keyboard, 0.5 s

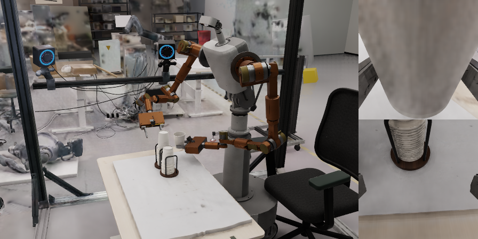R -156 815 1952, 21 67 -71, -96 0 -28, 84. L 8 875 1949, -90 14 42, 41 -5 91, 58. Camera 976, 0 34 94, 100 0 0

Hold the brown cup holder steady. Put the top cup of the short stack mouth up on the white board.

L> a12 f48 w2 k2 x3
